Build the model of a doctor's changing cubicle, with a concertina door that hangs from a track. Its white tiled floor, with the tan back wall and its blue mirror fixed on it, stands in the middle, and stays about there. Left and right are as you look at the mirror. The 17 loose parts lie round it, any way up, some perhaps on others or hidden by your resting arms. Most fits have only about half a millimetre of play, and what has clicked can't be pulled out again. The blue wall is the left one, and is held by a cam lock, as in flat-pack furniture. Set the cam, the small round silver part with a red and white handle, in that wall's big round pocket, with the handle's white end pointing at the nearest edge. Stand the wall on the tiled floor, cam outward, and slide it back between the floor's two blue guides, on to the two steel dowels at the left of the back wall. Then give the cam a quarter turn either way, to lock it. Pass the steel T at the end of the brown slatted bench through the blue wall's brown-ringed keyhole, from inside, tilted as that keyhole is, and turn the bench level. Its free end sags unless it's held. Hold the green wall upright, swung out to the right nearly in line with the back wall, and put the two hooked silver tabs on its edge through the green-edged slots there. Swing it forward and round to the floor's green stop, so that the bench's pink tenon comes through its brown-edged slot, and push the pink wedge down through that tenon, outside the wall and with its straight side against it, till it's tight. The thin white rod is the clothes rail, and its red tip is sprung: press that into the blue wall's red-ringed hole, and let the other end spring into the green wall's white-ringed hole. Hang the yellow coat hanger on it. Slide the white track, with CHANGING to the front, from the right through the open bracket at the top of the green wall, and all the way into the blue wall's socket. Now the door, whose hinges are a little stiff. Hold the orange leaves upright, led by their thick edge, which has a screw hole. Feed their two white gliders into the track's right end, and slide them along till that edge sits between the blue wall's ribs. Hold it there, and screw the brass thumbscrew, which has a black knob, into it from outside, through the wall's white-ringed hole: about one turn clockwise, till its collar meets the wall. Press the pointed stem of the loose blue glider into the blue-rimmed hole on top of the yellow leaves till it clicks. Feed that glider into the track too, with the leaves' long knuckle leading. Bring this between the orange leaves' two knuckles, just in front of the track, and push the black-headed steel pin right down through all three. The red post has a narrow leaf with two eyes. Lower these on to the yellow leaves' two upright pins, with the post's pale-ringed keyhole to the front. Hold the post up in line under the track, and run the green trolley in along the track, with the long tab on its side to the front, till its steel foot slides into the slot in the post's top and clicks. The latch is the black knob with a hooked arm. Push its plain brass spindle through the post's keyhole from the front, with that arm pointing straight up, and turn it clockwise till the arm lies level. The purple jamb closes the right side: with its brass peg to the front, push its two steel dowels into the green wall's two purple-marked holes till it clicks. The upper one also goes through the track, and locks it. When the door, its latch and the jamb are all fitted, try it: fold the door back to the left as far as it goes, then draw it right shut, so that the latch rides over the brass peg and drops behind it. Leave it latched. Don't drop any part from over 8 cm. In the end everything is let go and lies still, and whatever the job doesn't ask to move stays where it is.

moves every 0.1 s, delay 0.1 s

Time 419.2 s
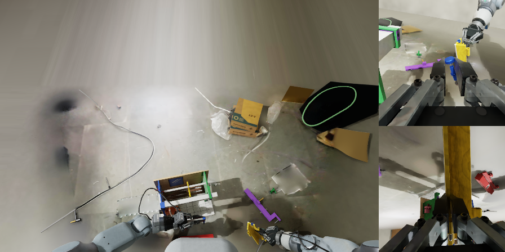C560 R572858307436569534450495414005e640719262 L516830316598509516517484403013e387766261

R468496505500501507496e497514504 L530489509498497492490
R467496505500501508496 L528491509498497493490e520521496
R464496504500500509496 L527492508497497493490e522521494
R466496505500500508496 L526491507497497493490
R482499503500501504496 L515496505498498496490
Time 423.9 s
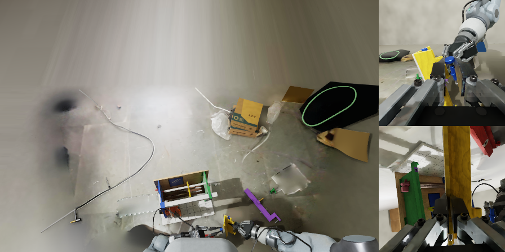C560 R542854313421549536451485414005e636734266 L533838304596486524524503403013e428791225

hold
L499493505499500500490
L499486510499501501490
L499480513499501501490
L500478514499500501490
L500478515499500501490
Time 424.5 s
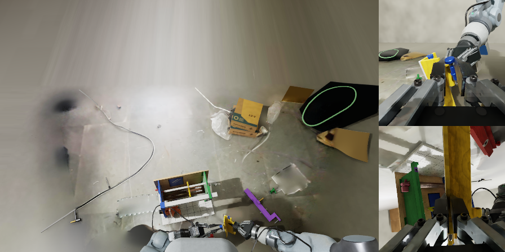C560 R542854313421549536451485414005e636734266 L533832309597489523523500403013e426791226

L500478514
L503482515500500501490
L507484518
L509488517e498502514
L509491515e499502515
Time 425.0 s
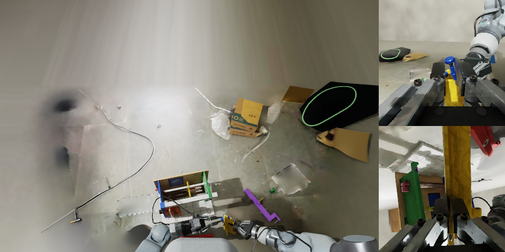C560 R542854313421549536451485414005e636734266 L535825316597490524524500403013e425791228

L509493510
L505497506
L505499505
L506501504
L507501505
